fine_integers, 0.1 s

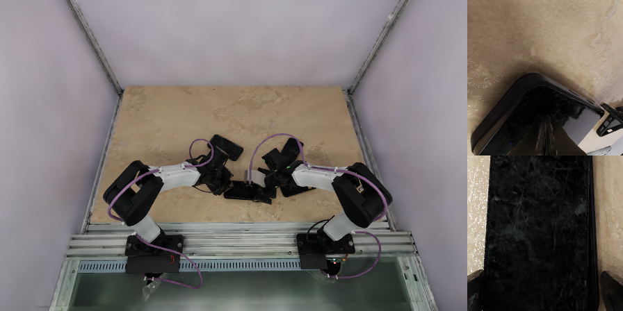R 206 -67 20, 4 50 -86, 99 -11 -1, 82. L 223 32 30, 11 -52 -85, 60 -65 47, 0. Camera -172 34 970, 49 -1 -87, -1 -100 1
20570,-6688,2026,-20386,-18167,-5347,8162,22342,3191,3012,24404,8531,-1010,0

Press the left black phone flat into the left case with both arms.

20576,-6688,2026,-20387,-18168,-5350,6836,22284,3188,3137,24466,8573,-1066,0
